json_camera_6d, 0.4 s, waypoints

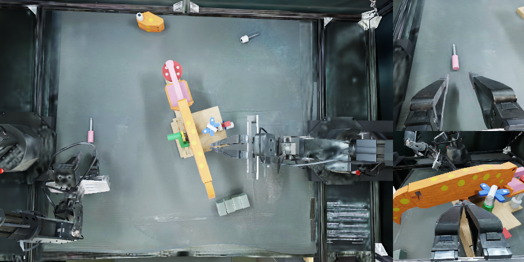R 44 39 681, -98 0 18, 2 -100 10, 0. L -307 66 776, -3 -78 63, 100 0 5, 33. Camera 846, 6 -5 -100
{"right": {"position": [0.044, 0.039, 0.681], "rotation": [-0.180, -0.099, -0.979, 0.016, -0.995, 0.098], "gripper": 0.000}, "left": {"position": [-0.307, 0.066, 0.776], "rotation": [0.040, -0.627, -0.778, 0.999, 0.001, 0.050], "gripper": 0.033}}

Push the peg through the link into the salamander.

{"right": {"position": [0.043, 0.039, 0.681], "rotation": [-0.181, -0.098, -0.978, 0.014, -0.995, 0.098], "gripper": 0.000}, "left": {"position": [-0.313, 0.059, 0.783], "rotation": [0.027, -0.620, -0.784, 0.998, -0.033, 0.060], "gripper": 0.034}}
